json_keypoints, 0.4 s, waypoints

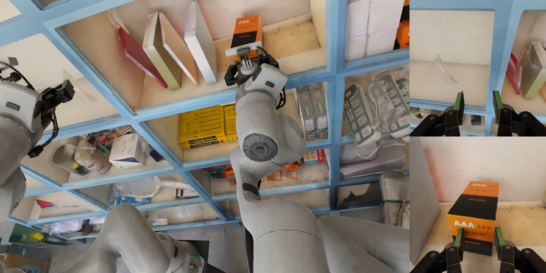R 455 -59 426, 97 13 -21, 13 -99 0, 47. L 254 343 627, 88 23 -41, 25 -97 0, 46. Camera -158 -197 1006, 51 34 -79, 10 -94 -33
{"right": {"points": [339.0, -74.7, 451.3, 451.0, -26.2, 426.4, 459.8, -92.6, 426.4]}, "left": {"points": [147.7, 315.9, 675.6, 262.0, 311.4, 626.7, 245.5, 375.1, 626.5]}}

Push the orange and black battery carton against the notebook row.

{"right": {"points": [342.6, -73.0, 451.1, 457.5, -47.4, 426.1, 460.3, -67.2, 426.1]}, "left": {"points": [147.6, 315.9, 675.3, 261.9, 312.0, 626.6, 245.5, 374.9, 626.3]}}
